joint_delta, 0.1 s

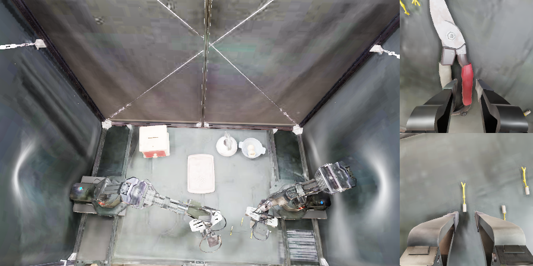R joints 16 -13 69 62 27 -110, -141 -271 26, -47 20 -86, 36 93 2, 21. L joints -11 38 -16 -1 70 54, -114 -20 39, 1 0 -100, 38 -92 0, 25. Camera -215 21 1247, 44 -1 -90, 2 -100 2

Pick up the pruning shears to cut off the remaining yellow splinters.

R517535483504497491499 L503508507498482510501
